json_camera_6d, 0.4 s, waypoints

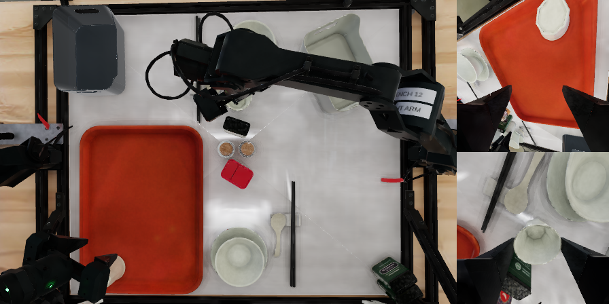R 20 -129 632, 2 -1 100, 86 -51 -2, 65. L -268 200 566, 34 -4 94, -91 -28 32, 74. Camera 697, -3 0 -100
{"right": {"position": [0.020, -0.129, 0.632], "rotation": [-0.507, -0.862, 0.004, 0.862, -0.507, -0.016], "gripper": 0.065}, "left": {"position": [-0.268, 0.200, 0.566], "rotation": [-0.246, 0.960, 0.133, -0.906, -0.276, 0.320], "gripper": 0.074}}

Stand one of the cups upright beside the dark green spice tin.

{"right": {"position": [0.021, -0.129, 0.634], "rotation": [-0.508, -0.861, 0.009, 0.861, -0.508, -0.020], "gripper": 0.025}, "left": {"position": [-0.299, 0.286, 0.591], "rotation": [-0.261, 0.965, 0.006, -0.964, -0.261, 0.045], "gripper": 0.075}}
